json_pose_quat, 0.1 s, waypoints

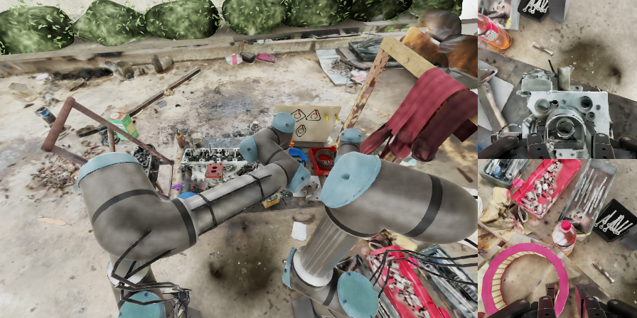R 421 -487 73, -20 -16 -97, -64 77 0, 27. L 441 -147 189, 0 1 -100, -34 94 1, 45. Camera -43 26 924, 63 -4 -77, -8 -100 -2
{"right": {"position": [0.421, -0.487, 0.073], "rotation": [0.122, 0.338, -0.932, 0.043], "gripper": 0.027}, "left": {"position": [0.441, -0.147, 0.189], "rotation": [0.002, 0.173, -0.985, -0.003], "gripper": 0.045}}

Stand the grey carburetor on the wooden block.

{"right": {"position": [0.422, -0.486, 0.073], "rotation": [0.122, 0.337, -0.932, 0.043]}, "left": {"position": [0.442, -0.150, 0.189], "rotation": [0.004, 0.169, -0.986, -0.005], "gripper": 0.004}}
